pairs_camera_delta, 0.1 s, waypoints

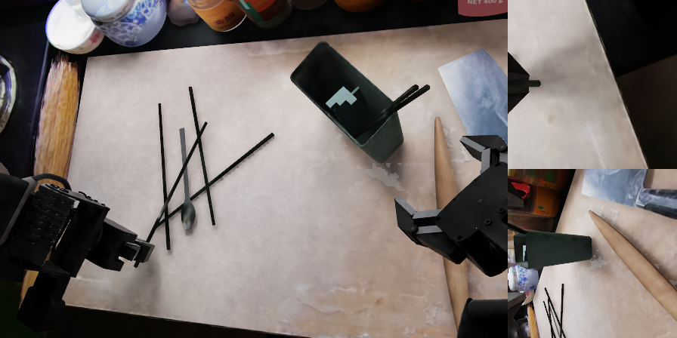R 187 8 548, -21 -36 91, -71 69 11, 81. L -171 123 814, 37 27 89, -83 -34 45, 6. Camera 735, -37 -25 -89

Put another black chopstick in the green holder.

R: position x=-1 y=+0 z=+0 rotation rx=+0.5 ry=-0.2 rz=+0.4 grip=+1 | L: position x=-4 y=-24 z=-47 rotation rx=-4.8 ry=-3.2 rz=-3.7 grip=-6
